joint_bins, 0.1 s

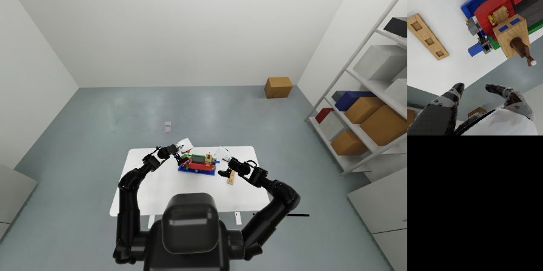R joints 112 -47 -31 97 -104 2 -1, 494 -192 231, 38 -9 -92, 63 76 19, 28, tips -1 124 193, 0 172 211, -15 121 160, -37 126 155, -59 132 151. L joints -94 14 6 -48 103 -10 -18, 569 34 208, 24 -7 -97, 53 -82 19, 15, tips 6 110 200, 7 160 212, 18 115 159, 40 119 155, 62 123 151. Camera -51 -45 1141, 63 -3 -77, -3 -100 2

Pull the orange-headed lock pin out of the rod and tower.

129 118 130 132 149 138 121 90 128 128 128 128 128 128 128 128 128 128 128 128 128 128 128 128 128 128 128 128 128 128 0 128 128 128 128 128 128 128 128 128 128 128 128 128 128 128
